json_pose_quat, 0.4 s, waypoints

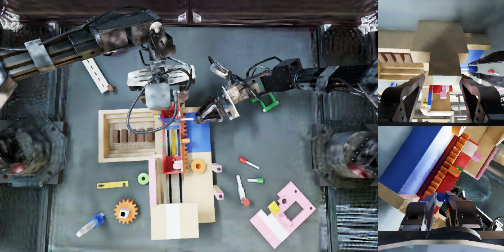R 100 -30 84, -42 88 -24, -54 -3 84, 13. L 125 57 129, -52 -6 -85, 11 -99 0, 56. Camera 0 1 699, 12 0 -99, 1 -100 0
{"right": {"position": [0.100, -0.030, 0.084], "rotation": [0.023, -0.365, 0.696, 0.618], "gripper": 0.013}, "left": {"position": [0.125, 0.057, 0.129], "rotation": [0.017, 0.960, 0.054, -0.274], "gripper": 0.056}}

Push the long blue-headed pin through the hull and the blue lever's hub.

{"right": {"position": [0.101, -0.028, 0.085], "rotation": [0.024, -0.365, 0.695, 0.619], "gripper": 0.000}, "left": {"position": [0.122, 0.056, 0.128], "rotation": [0.014, 0.960, 0.051, -0.276]}}
